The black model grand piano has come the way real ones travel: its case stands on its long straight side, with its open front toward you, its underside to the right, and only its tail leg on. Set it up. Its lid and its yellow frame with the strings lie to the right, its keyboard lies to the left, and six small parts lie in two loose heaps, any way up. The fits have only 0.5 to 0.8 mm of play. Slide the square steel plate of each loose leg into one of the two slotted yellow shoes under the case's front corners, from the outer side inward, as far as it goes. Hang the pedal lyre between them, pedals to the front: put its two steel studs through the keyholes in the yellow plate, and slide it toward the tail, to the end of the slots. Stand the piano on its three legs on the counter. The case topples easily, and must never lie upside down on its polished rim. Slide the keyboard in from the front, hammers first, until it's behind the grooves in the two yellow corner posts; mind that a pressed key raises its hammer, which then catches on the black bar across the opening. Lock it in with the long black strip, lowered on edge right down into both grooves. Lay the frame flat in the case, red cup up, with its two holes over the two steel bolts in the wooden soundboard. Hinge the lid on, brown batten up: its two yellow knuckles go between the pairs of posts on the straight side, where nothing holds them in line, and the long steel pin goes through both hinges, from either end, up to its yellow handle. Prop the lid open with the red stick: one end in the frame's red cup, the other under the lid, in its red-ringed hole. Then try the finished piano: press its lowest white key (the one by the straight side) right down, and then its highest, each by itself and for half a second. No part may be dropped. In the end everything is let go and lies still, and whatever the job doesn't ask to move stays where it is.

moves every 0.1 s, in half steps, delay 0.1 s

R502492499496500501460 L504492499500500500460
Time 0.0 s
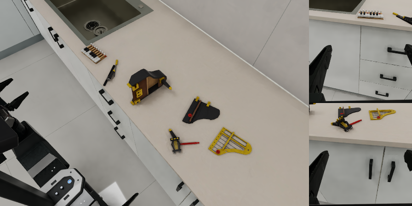C559 R506671266562503578578504438105 L372669372560500580580497440106

R504486499490498503460 L510484500500502500460
R504470505481496505460 L510466510497500500460
R500458513472492506477 L512452516496502501460
R507450519466492508489 L520446520494506502465
R512450526465492510500 L527448522494508502481
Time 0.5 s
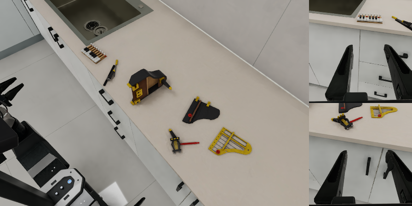C559 R506664267559518579580495441051 L375662375561502579579496439032

R514454535463490511500 L535450526496508501494
R520456535465492510500 L539452528496508501500
R529460541463494508500 L545458529494506502500
R525466549463492508500 L552458528494508502500
R511472567463480511500 L556462530495506504500
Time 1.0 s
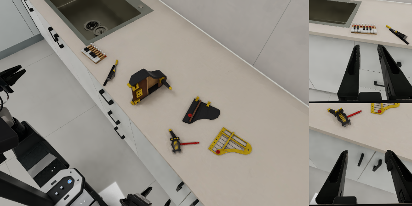C559 R511654274553544573584483449050 L384650382565506576576494436027

R515478569463480511500 L560466532497504502500
R530486565463488508500 L570472525497508502500
R531492567463488508500 L571478523495506504500
R520498545476492506500 L547488515
R518504547479492506500 L551490511498506501500
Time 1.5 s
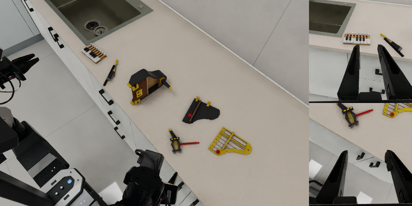C559 R516650289540566563591477466051 L399644388567510574574494434027

R519508551474488505500 L560488512498504501500
R517506548479490506500 L553494510
R516516551478490507500 L556498504500506503500
R517518555472486506500 L565496505498504501500
R515514552479488506500 L559500505
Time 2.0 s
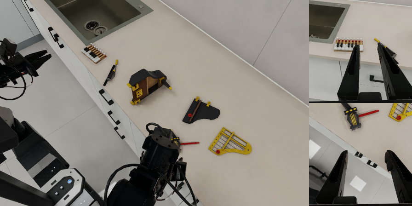C559 R520651299532579553595475479051 L411643391568512573573494432027

R515526552478490507500 L561504501500506503500
R513530553475486507500 L567504499498506501500
R514528550479488506500 L562508498
R511538550478488507500 L564512494500504503500
R509542551475486507500 L568514490
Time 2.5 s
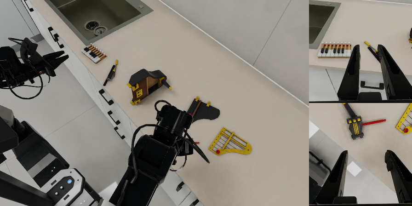C559 R523658310524588540597477493050 L425644391569514571572495431027

R508538549479488506500 L566514487500504503500
R507544545478488507500 L565522485498506504500
R506546541476488506500 L567520481
R506544541481490505500 L564522481500504503500
R503536530485492504500 L564528475500506503500
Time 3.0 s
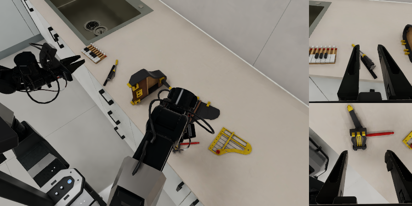C559 R525667320516595526598482507050 L441650388571516569570496429027

R502526519490494503500 L564528475500504503500
R500518513492496503500 L563532474
R499508508 L561534468500506503500
R499502506 L559536465501506502500
L557540463
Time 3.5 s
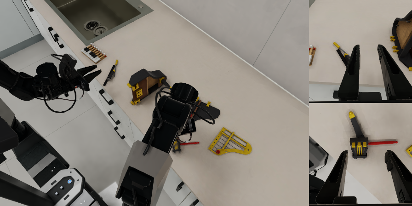C559 R526670323513597521598484510050 L455657381572517567568497427027

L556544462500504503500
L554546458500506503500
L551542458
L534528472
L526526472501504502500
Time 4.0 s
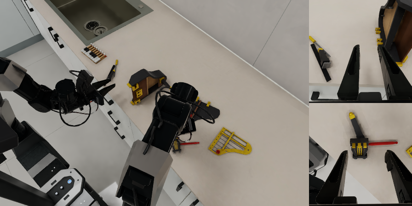C559 R525670323513597521598484510050 L467668372573519565567500425027

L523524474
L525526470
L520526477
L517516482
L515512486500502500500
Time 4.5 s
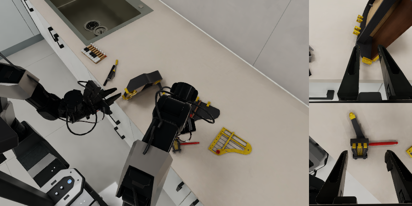C559 R525670323513597521598484510050 L471673368574518565566500425027

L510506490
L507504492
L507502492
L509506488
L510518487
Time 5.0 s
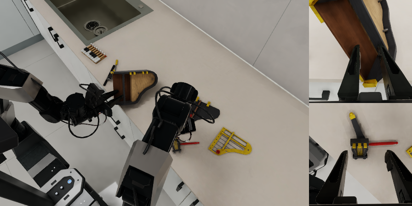C559 R525670323513597521598484510050 L473674366574517565566500425027

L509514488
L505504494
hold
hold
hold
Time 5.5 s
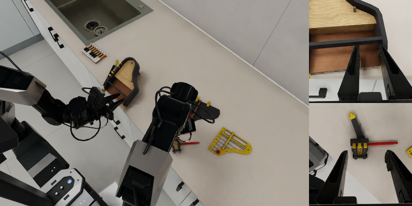C559 R525670323513597521598484510050 L474676365574518565566500425026

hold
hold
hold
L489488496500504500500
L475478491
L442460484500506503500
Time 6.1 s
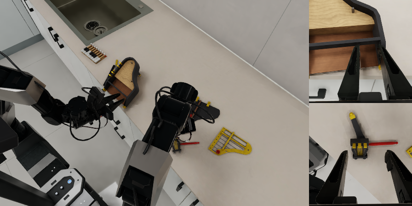C559 R525670323513597521598484510050 L472674364575518564565499424026

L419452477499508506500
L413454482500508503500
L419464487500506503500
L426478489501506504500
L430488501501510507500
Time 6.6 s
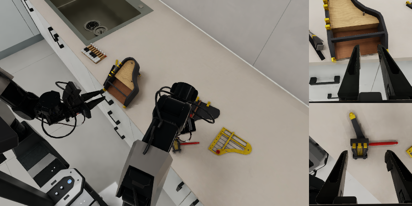C559 R525670323513597521598484510050 L455665359578520559560501420026

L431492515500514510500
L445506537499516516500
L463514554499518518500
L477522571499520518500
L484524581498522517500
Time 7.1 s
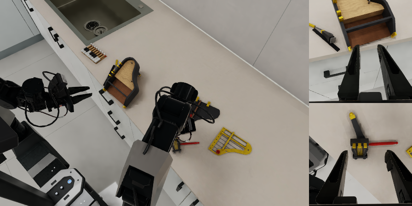C559 R525670323513597521598484510050 L445666366586531542542506409026

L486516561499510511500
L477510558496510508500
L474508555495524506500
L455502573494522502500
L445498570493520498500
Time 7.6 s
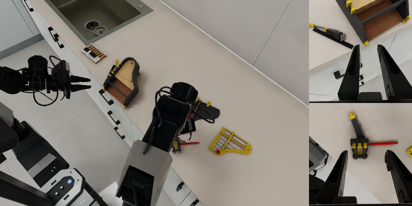C559 R525670323513597521598484510050 L440670378590538520520504402026

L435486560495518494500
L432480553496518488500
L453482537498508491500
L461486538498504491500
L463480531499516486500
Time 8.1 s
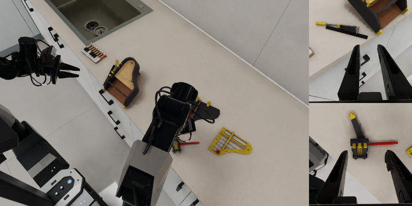C559 R525670323513597521598484510050 L428666387595531502503500400026

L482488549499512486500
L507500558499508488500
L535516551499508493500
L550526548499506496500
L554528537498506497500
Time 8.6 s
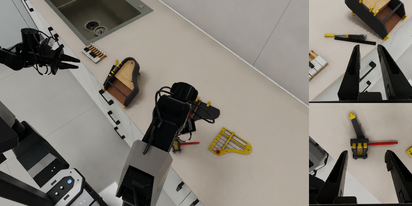C559 R525670323513597521598484510050 L431665398598521493493500400026

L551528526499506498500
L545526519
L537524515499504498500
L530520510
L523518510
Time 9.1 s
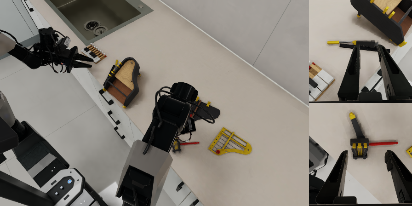C559 R525670323513597521598484510050 L441671403598519489489499401026

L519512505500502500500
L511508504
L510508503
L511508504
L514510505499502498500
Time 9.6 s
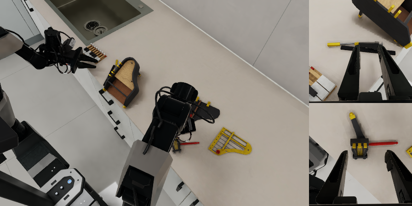C559 R525670323513597521598484510050 L444673404597519488488500401026

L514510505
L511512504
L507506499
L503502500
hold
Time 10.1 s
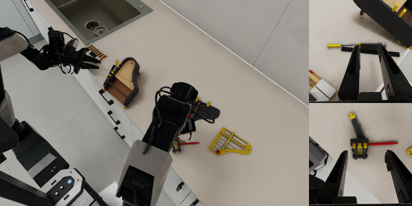C559 R525670323513597521598484510050 L446674404598518487487499401026

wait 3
R496506508502502503507
R491510517506502508507
R481516537513506517505
R475522552520510525500
R472526559520512530500
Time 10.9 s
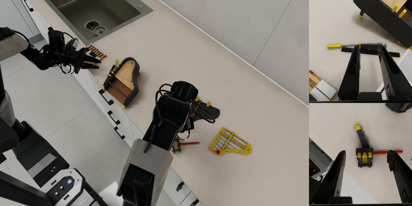C559 R522672330504595531600494506057 L446674404598518487487500401026

R471526558519510531500
R472522555517510532500
R470520553517510532500
R471516550516508533500
R470516549513506533500
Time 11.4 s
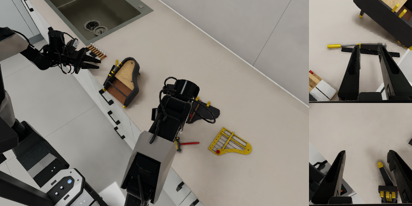C559 R514675344480586547597523499057 L446674404598518487487499401026

R471514548513506533500
R470512546513504533500
R469508539511502534500
R471508538511502534500
R471506535510502535500
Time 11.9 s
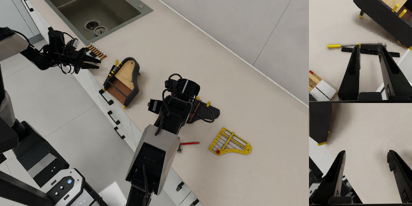C559 R506676355458570558586550501057 L446674404598518487487499401026

R470506530508500534500
R472504526507498535500
R473502524507496535500
R475502520506494534500
R477502516504494532500
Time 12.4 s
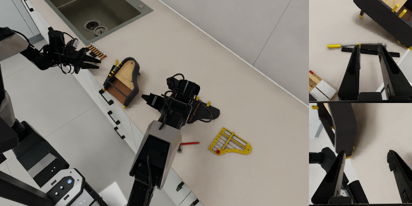C559 R498674362438549561567574509057 L446674404598518487487499401026

R485504509500496520500
R486504505499496518500
R484498505502494522500
R485498507503494520500
R486502505502494522500
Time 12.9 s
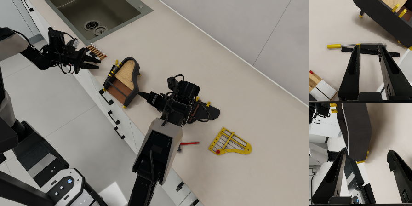C559 R494673364427535559551585513057 L446674404598518487487499401026

R486500501500492523500
R487502500499494518500
R493502501498496514500
R493502501501494512500
R497502500501496507500
